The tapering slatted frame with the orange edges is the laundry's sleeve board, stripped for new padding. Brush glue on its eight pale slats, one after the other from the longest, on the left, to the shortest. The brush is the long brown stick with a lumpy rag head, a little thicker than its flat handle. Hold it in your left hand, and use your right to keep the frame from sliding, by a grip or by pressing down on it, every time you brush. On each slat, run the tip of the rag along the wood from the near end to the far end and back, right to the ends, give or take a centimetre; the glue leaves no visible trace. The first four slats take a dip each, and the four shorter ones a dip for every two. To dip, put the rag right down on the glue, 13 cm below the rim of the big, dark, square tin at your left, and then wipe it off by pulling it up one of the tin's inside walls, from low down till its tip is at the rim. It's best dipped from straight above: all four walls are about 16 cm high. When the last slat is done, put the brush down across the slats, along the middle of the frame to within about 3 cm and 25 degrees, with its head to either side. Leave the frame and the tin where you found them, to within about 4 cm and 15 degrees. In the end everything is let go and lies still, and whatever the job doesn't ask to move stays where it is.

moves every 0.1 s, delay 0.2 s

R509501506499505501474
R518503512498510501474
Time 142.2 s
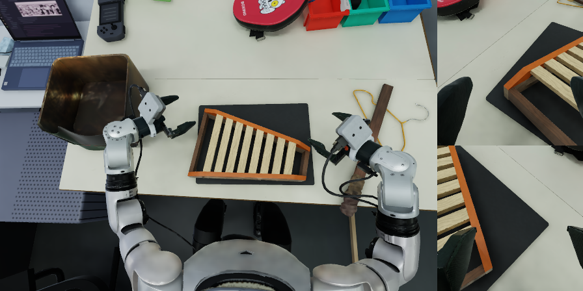C575 R549642298445552566570486570082e573630225 L464639312576539551557498418082e434629244

R538510521499522505486
R555516527500531507500
R564527517499538508500
R565534505498540508500
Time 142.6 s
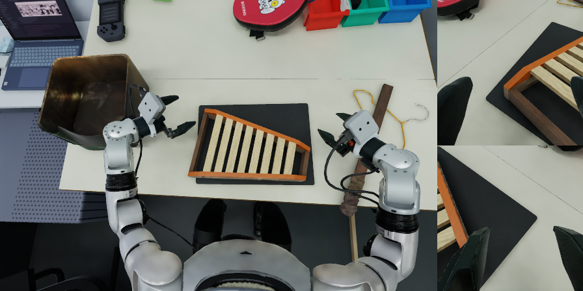C575 R562647305461550578587493548056e570633225 L464639312576539551557498418082e434629244

R558539487493540506500
R553539476489539503500
R544530469484537501500
R537520469482534501500
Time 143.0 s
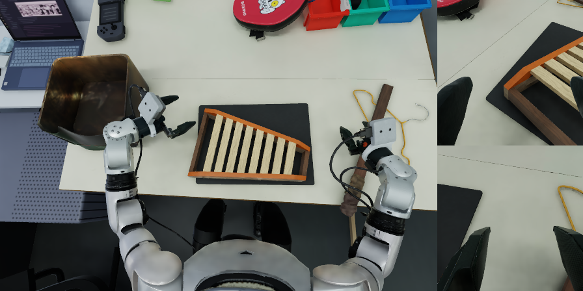C575 R579660301492555583600503508056e566638224 L464639312576539551557498418082e434629244

R528510473483529501500
R522504477486525501500
R515500483490518500500
R510499488493512500500
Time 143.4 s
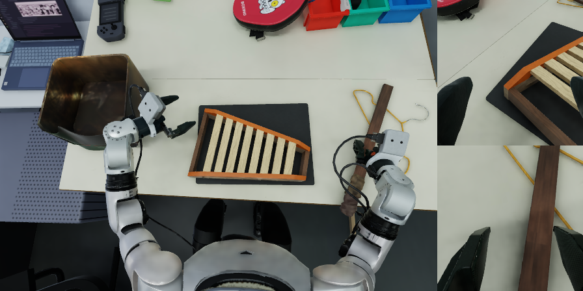C575 R589665291519570569595503470056e563641225 L464639312576539551557498418082e434629244

R505499493496506499500
R502500497
hold
hold
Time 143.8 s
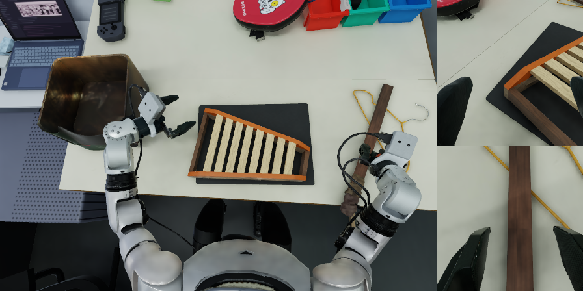C575 R592665288526574562592502460056e562641228 L464639312576539551557498418082e434629244

hold
R502505507501500499494
R504512513501501499494
R506521520
R508525523501501499500
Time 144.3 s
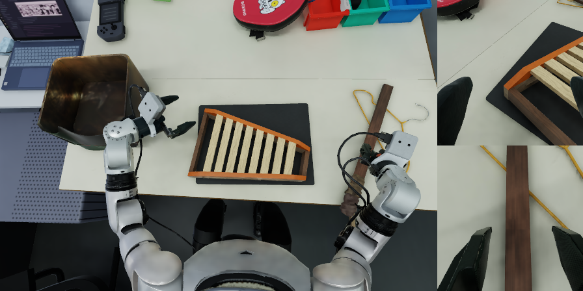C575 R593667290527573563591502459051e561641229 L464639312576539551557498418082e434629244

R507521518
R505516513
R502508507
R500503505
